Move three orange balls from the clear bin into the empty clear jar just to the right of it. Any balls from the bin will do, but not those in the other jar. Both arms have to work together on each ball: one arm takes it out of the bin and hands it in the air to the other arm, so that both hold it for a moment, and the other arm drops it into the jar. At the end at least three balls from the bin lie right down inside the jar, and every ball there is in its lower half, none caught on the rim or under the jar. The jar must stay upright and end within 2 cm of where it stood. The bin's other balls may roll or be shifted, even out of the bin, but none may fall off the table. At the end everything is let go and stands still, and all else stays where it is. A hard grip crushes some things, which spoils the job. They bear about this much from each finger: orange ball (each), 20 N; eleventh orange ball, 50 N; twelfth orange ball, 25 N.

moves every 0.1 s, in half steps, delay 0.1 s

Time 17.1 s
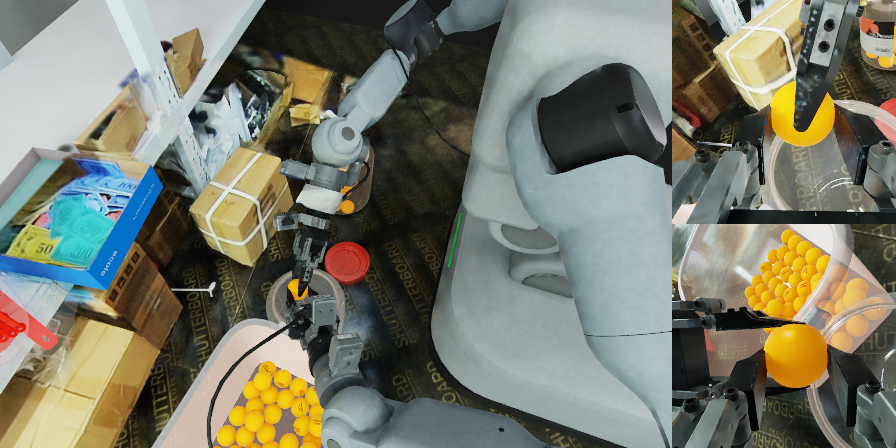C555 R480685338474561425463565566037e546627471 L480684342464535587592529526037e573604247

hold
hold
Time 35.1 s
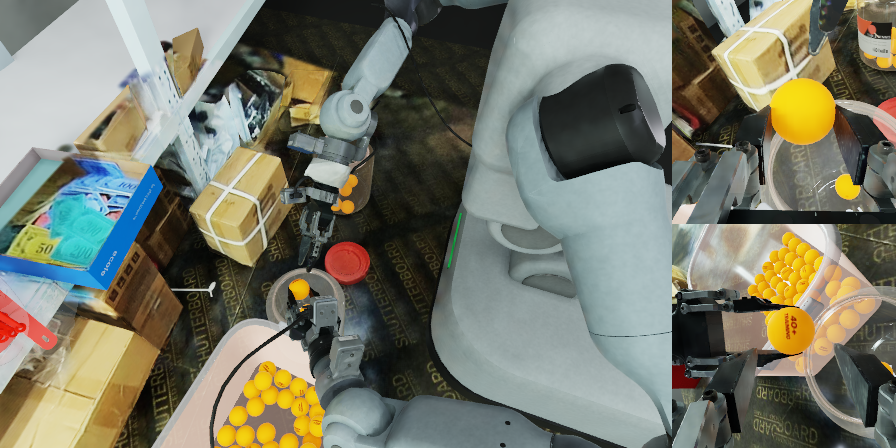C555 R483677347474561425462565566053e544614482 L481684342465535587592529526037e580611252

R492522471
R492530469
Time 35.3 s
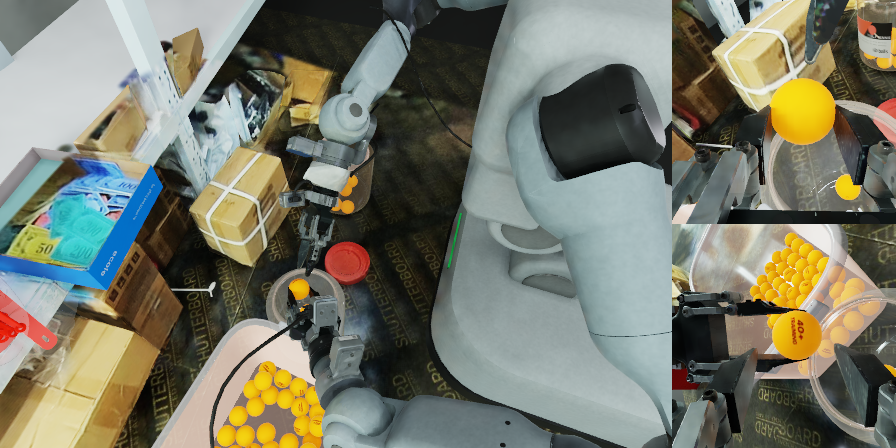C555 R482678344474561425462565566053e543615480 L481684342465534587592529526037e580611252

R493530473
R492526477
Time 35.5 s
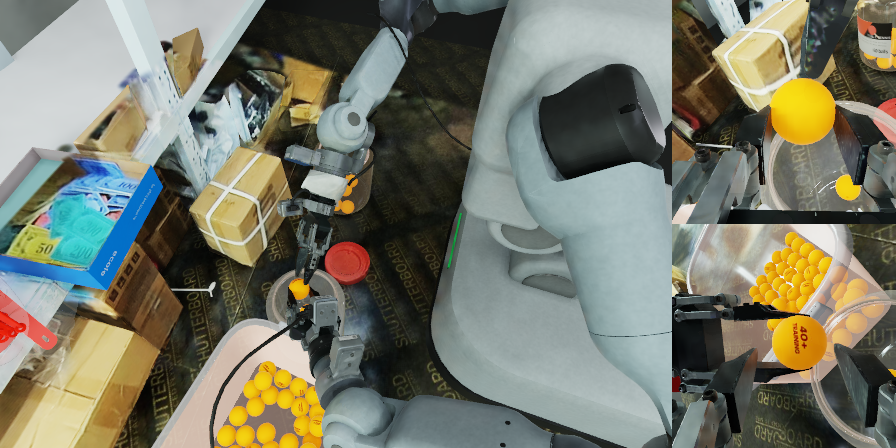C555 R482681341474561425462565566053e541617477 L481684342465534587592530526037e580611252

R492522484
R496518487
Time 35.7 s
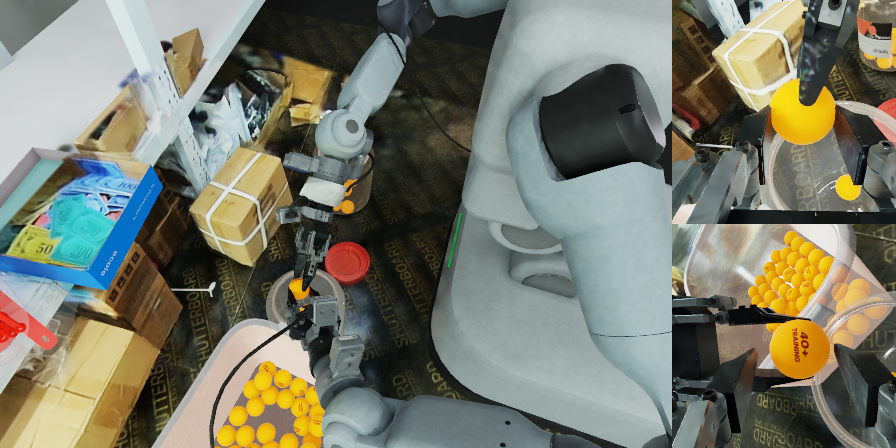C555 R481682339474561425462565566053e541618475 L481684342465534587592530526037e580611252

R497514492500500500494
R498510494500500500494
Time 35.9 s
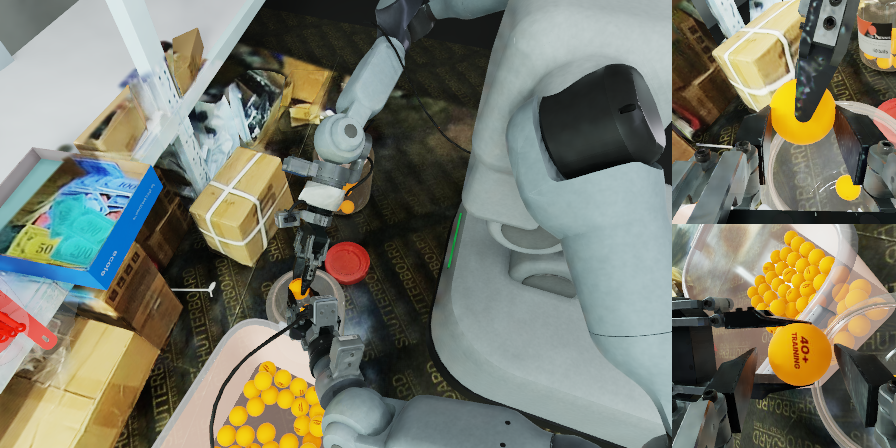C555 R481683338474561425462565566051e540619474 L481684342465534587592530526037e580611252

R499508496502500499488
R499506498502500499488
